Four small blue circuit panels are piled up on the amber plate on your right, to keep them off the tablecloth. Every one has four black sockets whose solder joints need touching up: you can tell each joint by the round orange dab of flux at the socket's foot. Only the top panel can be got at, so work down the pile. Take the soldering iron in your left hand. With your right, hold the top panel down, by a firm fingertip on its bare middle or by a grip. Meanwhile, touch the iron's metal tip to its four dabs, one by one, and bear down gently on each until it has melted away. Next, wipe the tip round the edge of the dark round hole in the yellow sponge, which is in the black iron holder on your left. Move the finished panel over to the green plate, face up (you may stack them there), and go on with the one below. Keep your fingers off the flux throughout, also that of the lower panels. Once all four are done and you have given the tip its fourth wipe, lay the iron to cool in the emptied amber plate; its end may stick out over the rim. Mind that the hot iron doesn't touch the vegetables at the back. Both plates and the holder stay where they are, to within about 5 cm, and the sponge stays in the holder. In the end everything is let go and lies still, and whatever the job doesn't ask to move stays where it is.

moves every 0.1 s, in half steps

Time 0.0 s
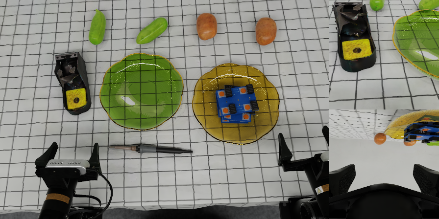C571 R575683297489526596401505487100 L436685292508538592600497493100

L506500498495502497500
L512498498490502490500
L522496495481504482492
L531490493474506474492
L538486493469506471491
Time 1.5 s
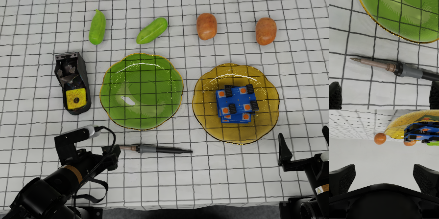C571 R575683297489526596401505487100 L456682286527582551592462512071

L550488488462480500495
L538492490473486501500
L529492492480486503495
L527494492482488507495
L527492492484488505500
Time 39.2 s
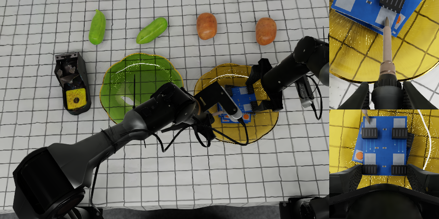C571 R553702327463593493486502599077 L518689309533593516549498413026

L501496502
L501498502
L500498500
L500500500
L498502501
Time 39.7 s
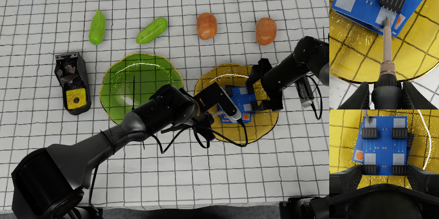C571 R553702327463593493486502599077 L517690309533593517549499413026

hold
hold
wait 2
L492478496
L484456493
L457448494498492501490
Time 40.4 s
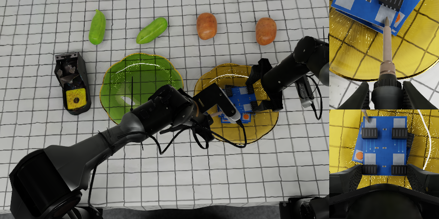C571 R553702327463593493486502599077 L516688308533593517549499413026

L433440497500482500490
L427444502500478500490
L418462507498472501490
L411478510498470501490
L409486511498468501490
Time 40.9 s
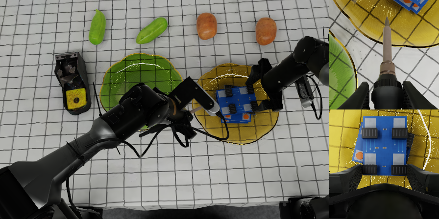C571 R553702327463593493486502599076 L502682308530593521562498422026

L408486513498466501490
L408486513501466502490
L408486513501466502490
L408486513500466500490
L408486513498466501490
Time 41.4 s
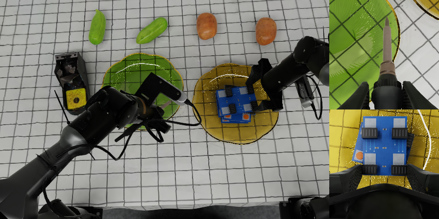C571 R553702327463593493486502599076 L484682311523594527579498438026

L409486511498466501490
L408488510498466501490
L405488509498466501490
L408488510500468503490
L408488507500468503490
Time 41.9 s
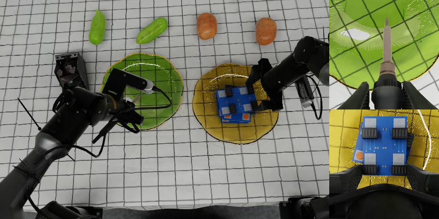C571 R553702327463593493486502599076 L466681313516594530591498458026

L408488507498466501490
L408490507498466501490
L413490506498468501490
L423490506498474501490
L434490504500478500490
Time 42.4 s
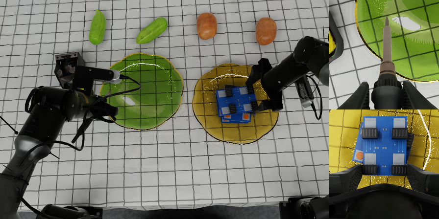C571 R553702327463593493486502599076 L448681316507595531598499479026

L447490501500482500490
L460490498500486500490
L469488499500488500490
L476488499500490500490
L478488498500492500490
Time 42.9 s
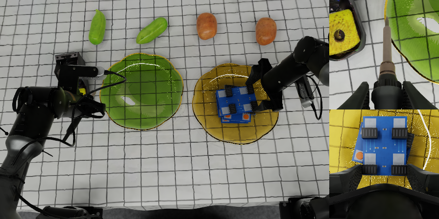C571 R553702327463593493486502599076 L441681316504595531599500489026

L479488499500492500490
L479488499500494500490
L480488501500494500490
L483488501500494500490
L490488500
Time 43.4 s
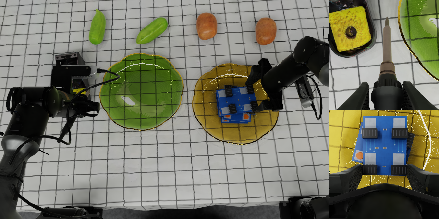C571 R553702327463593493486502599076 L437681316502595531600500493026

L494488499
L497488500
L498488501
L498488501
L498488501
L498488501
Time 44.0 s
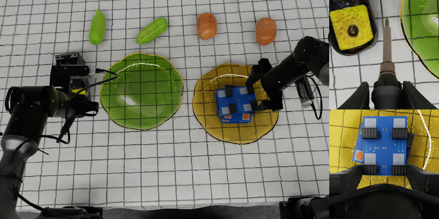C571 R553702327463593493486502599076 L437681316502595530600500494026

L500490503
L501494502
L501496502
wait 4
L487508503497496500490
L474518506490492500490
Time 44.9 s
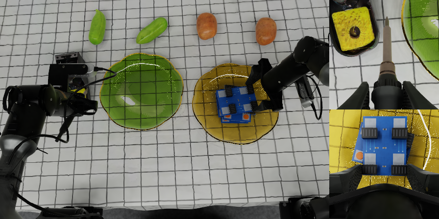C571 R553702327463593493486502599076 L436680317502595531600500495026

L456534512483486501490
L446552515476484502490
L456560512480486501490
L469562509487492500490
L482550507494498499490
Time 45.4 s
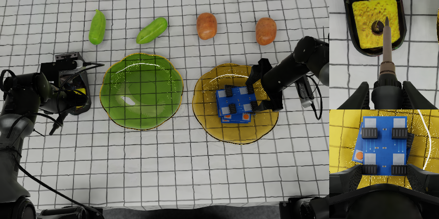C571 R553702327463593493486502599076 L428688319499598521600500504026

L487544506
L487538503
L486534501
L481528495
L478524492
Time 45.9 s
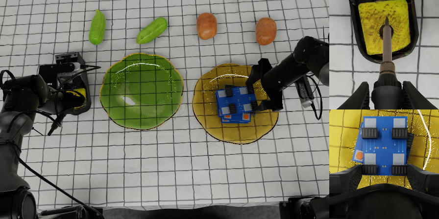C571 R553702327463593493486502599076 L425692320500598521600499504026

L480520485
L484518480
L493516475
L497510474
L504508473
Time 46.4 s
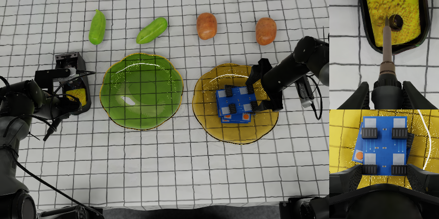C571 R553702327463593493486502599076 L422693317500598520600499504026

L509510473
L517510476
L521510481
L524510488
L525510496
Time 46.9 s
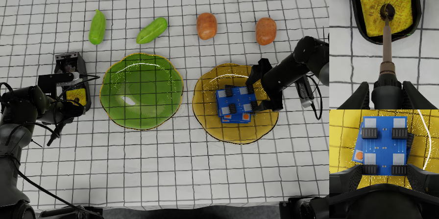C571 R553702327463593493486502599076 L426693314501598520600498505026

L521510504
L517510509
L512510516
L506510521
L499510524
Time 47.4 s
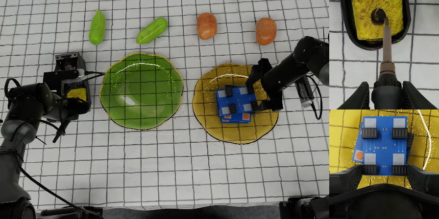C571 R553702327463593493486502599076 L428693317500598520600498505026

L493510523
L487510518
L480510513
L477510506
L473510501
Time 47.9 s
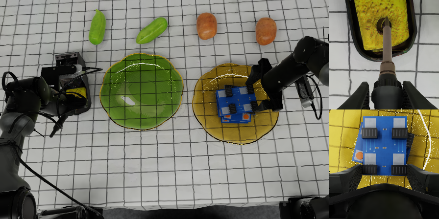C571 R553702327463593493486502599076 L425693319500598520600499504026

L477510493
L480510488
L488510482
L493510475
L500508472
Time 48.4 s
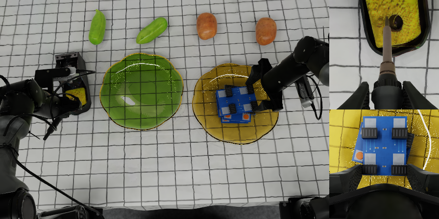C571 R553702327463593493486502599076 L422693317500598520600499504026

L506508472
L513510474
L518510478
L520504484
L521500488
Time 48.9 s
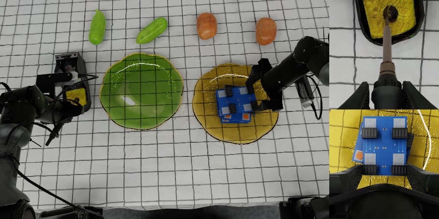C571 R553702327463593493486502599076 L425693315500598521600499504026

L519484492
L517470496
L517444492
L517426486
L512446486
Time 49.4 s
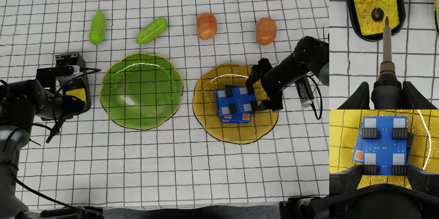C571 R553702327463593493486502599076 L429683314501598521600498505026

L506474488
L501498494
L499502496
hold
hold
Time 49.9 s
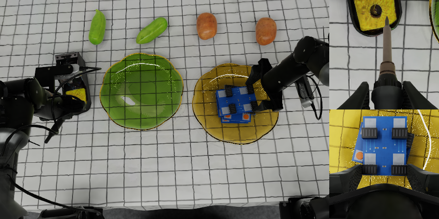C571 R553702327463593493486502599076 L429681313501598520600498505026

hold
hold
hold
hold
R496480501
R491458502
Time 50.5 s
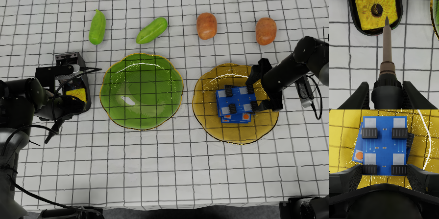C571 R553702327463593493487502599076 L429681313500598520600499504026

R462458507
R434458514
R418462519
R411470520
R409476521
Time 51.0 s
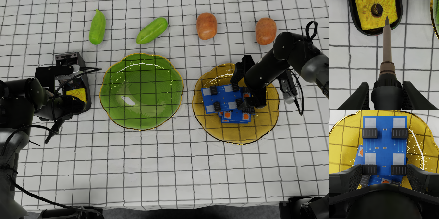C571 R540699328465593491485504599076 L429681313500598520600499504026

R408478523
R432478521
R432478524505502503490
R426478526507502502490
R413476529507502502490
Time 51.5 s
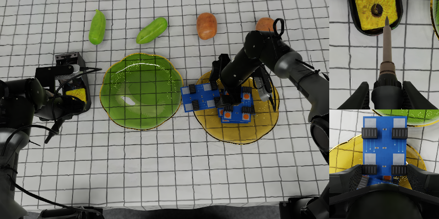C571 R526700330465593490485505599076 L429681313500598520600499504026

R431476522507502502490
R431476522507502505490
R425476522505502503490
R413476526505502503490
R433474518505502503490
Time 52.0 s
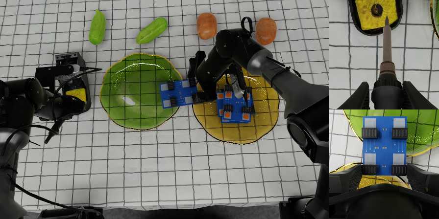C571 R510700334465593492485503599076 L429681313500598520600499504026

R433474515
R427474515
R414474520
R433472513
R433480510
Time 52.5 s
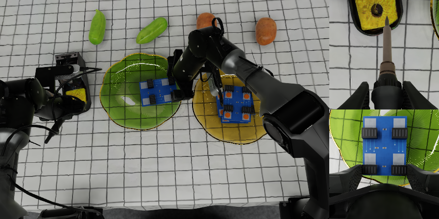C571 R496701336465593492486503599076 L429681313500598520600499504026

R432488511504502505490
R430492515507502505490
R450502512504500505490
R469506507
R483508508502500503490
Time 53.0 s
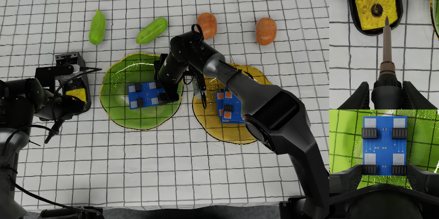C571 R488708336467594491485504599076 L429681313500598520600499504026

R488500510
R488496510504502505490
R489492509505500506490
R489492506505500506490
R489492506505500506490
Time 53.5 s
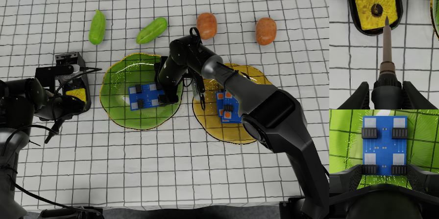C571 R487712337467594491486504599076 L429681313500598520600499504026

R491494505504500505490
R493498503
R494498502
R494496502
R496496501
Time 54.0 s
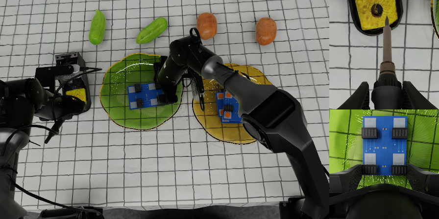C571 R487712337466594492486503599076 L429681313500598520600499504026

R496496501
R496496501
R496496501
R496496501
R496496501
R498496501
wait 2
R498498501500500500517
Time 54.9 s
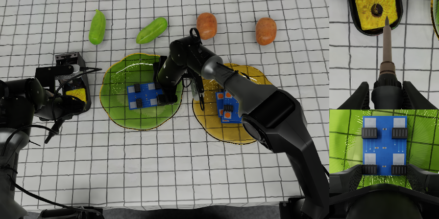C571 R486712337465593493486503599078 L429681313500598520600499504026

R498498501500500500517
R500498500500500500513
R498492501
R498494501
R500494500
R498494501
R498494501
R498494501
R498494501
R498496501
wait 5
R500474500
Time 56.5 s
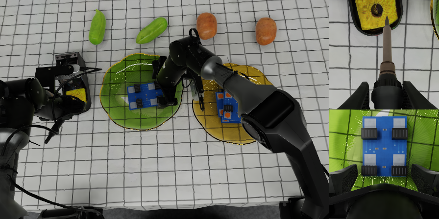C571 R486712337465593493486502599092 L429681313500598520600499504026

R500452500
R513430500506494501500
R526420497508488501500
R549444497513474497500 L516500510503506500490
R569474496514464492500 L532500518506514498490
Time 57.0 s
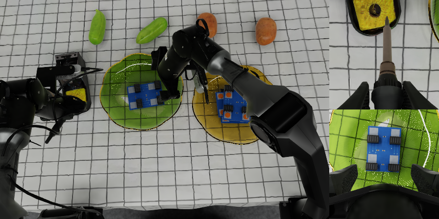C571 R488699338463593496478495598092 L430681313500598520600499502026

R579500496513460487500 L557500529512522496490
R580510495512460486500 L570498539517530496490
R563508496508468488500 L564500536516526495490
R557504495508468491500 L570500533515526493490
R560504495508468491500 L576500531515528493490
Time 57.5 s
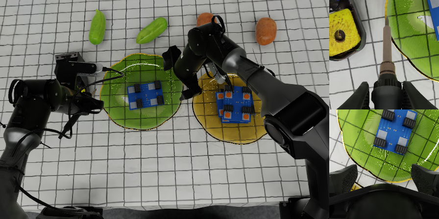C571 R500698338469595496456489589092 L442681318507596528599498484026

R557504495508470491500 L575500530515526493490
R559504497507468489500 L580500526517526492490
R560504495508468488500 L583498523515528490490
R557504495507468489500 L580498520514526492490
R559504494507468489500 L585498517515526490490
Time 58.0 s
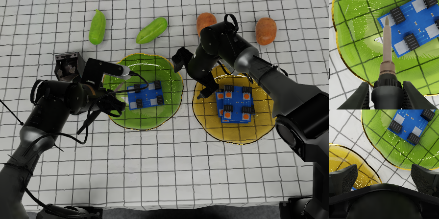C571 R510698338475597497438486577092 L458680321517592534593496464026

R559504494507468489500 L588494514515528490490
R559504494506470488500 L587494512515526490490
R557504495506468488505 L589494506515526490490
R559506494506468488505 L591490502517526489490
R559506494504468489500 L590490500516526488490
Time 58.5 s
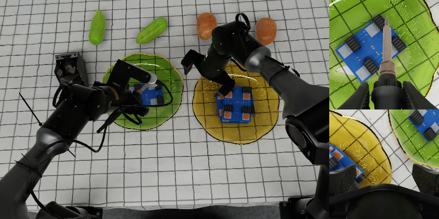C571 R519698337481598498422486561097 L475679321529587539584496446026

R559504494504468489500 L590490494516526488490
R559504494504468489500 L591490489516526488490
R559504494504468489500 L591490486516526488490
R559504494503468488500 L590488482514526486490
R559504494503468488500 L591488479514524486490
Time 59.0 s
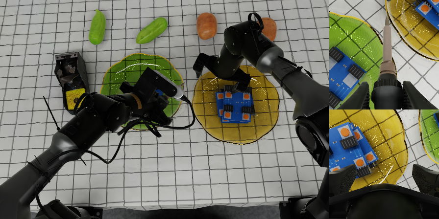C571 R529698337487599499411489543097 L492676316543581540572496430026

R558504492503468488500 L590486474514524486490
R545504492500476490500 L564490484510516490490
R543504493500478490500 L562490481510516490490
R545504492500476490500 L567488475510518487490
R552504492500472490500 L581482466513522484490
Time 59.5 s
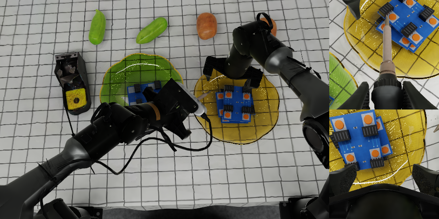C571 R536697337492600500404492527097 L506674310554575538560497420026

R544506491498478491500 L562486476510516487490
R537508491498484494500 L557488472510514490490
R529508492498486494500 L554488472507512489490
R528508493498488494500 L553488470508514488490
R525508496499490496500 L547490475507512489490
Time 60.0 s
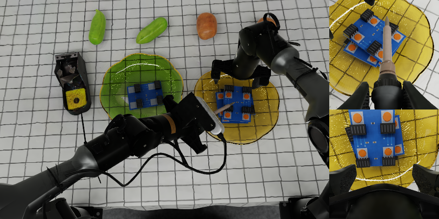C571 R541698337495600500402495517097 L517672302563570534549498413026

R522508495499492496500 L539490484508508491490
R516506495499494496500 L533492487507506492490
R513504494 L528492490505504493490
R512504496 L523494494503504495490
R509504495 L521496494503502495490
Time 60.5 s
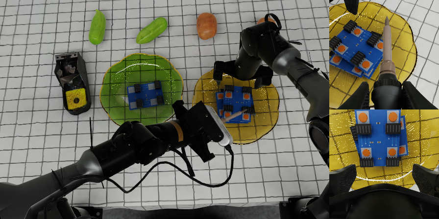C571 R543698336496600499401497514097 L522671298567567532544499410026

R509504495 L520494497503502495490
R507504497 L522492495505502493490
R506502498 L520494497503502495490
R504502499 L516494500503502495490
L511496504
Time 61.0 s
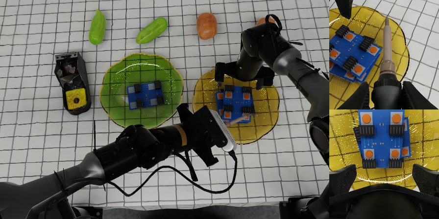C571 R544699336497600498401498513097 L524671296569566531542499409026

L509496508
L507496509
L507496509
L507496509
L506496508
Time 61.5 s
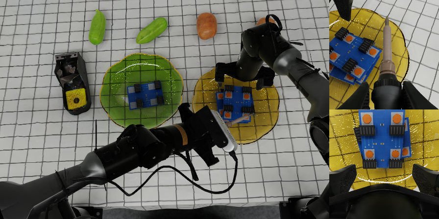C571 R544699336497600498401498513097 L525671296569565531541500409026

L504496505
L502496503
L501496502
hold
hold
R503510500499500498500 L498502507497494502490
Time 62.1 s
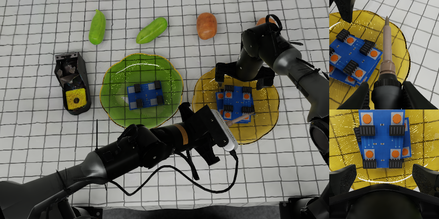C571 R544699336497600498401498513097 L525671297570564532542499409026

R506522498498498494500 L497508512493490508490
R504532499498498494500 L493516523490484516490
R504538499 L488524527486482524490
R499540498 L485530530484478528490
R497538500 L483534534483476529490
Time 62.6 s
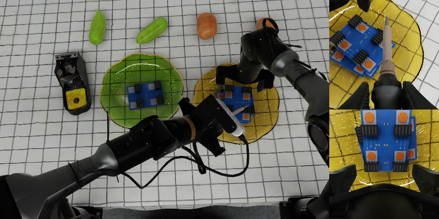C571 R545703336500600498401500513097 L525673302558574534553497416026

R497528500499500498495 L480534536483474529490
R496520498499500498495 L480532536483474529490
R496512498499500498485 L482534538483476529490
R496510498499500498487 L481534541483476529490
R496510498499500498473 L491536540489482524490
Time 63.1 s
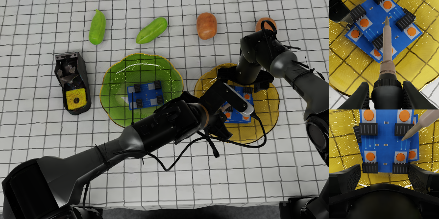C571 R545705336500600499401500513079 L524680309539586532567497426026

R498510497497500500479 L498534535492488519490
R498510497497500500484 L501528530496492514490
R498508497497500500484 L502522524498494510490
R498508497497500500484 L501516520499496506490
R498508497 L500514516
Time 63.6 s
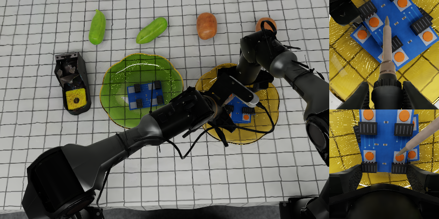C571 R545705336500600499401500513077 L526685313533590531571498429026

R498508497 L500512516
R498506497 L503508516
R499506498 L504506517
R499506498 L504506517
R498506497 L500502513
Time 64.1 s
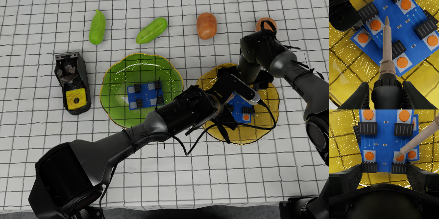C571 R545705336500600499401500513077 L527688315531590530571499430026

R499506498 L499500508
R499506498 L497498505
R499506498 L497496505
R499506498 L497496505
R499506498 L497496505
R499506498 L497498505
R499506498 L495498504
R499506498 L497500502
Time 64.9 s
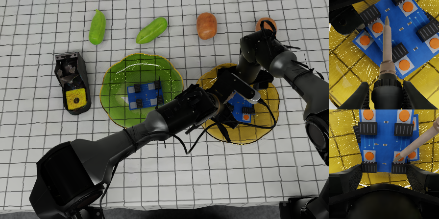C571 R545705336500600499401500513077 L527688316531590531571499430026

R499506498
R499506498
R499506498
R499506498
R499506498
R499506498
R498506497 L496504501
R499506498 L490510503
R499506498 L488516504
R499506498 L485520504
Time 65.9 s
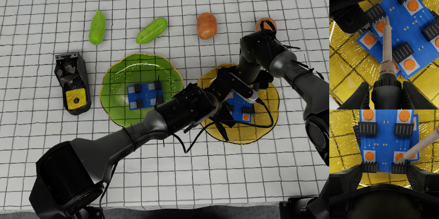C571 R545705336500600499401500513077 L526689317531590531571500430026

R499506498 L490520503
R499506498 L494520502
R499506498 L497518500
R499506498 L499520498
R499506498 L499520496
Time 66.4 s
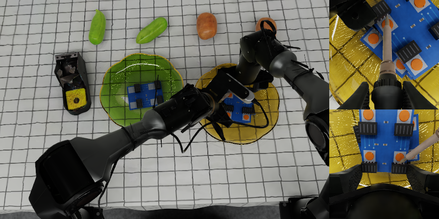C571 R545705336500600499401500513077 L525691318531589532571501430026

R499506498 L498520497
R499506498 L496520495
R499506498 L496520495
R499506498 L498520494
R499506498 L498518494
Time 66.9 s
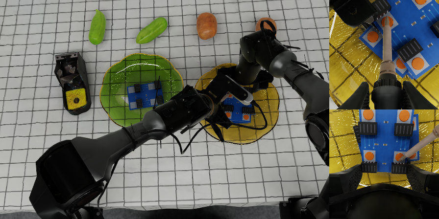C571 R545705336500600499401500513077 L525693318531589532571500429026

R498506497 L498516494
R499506498 L498514494
R499506498 L499512496
R499506498 L499510496
R498506497 L499510496
R499506498 L499508496
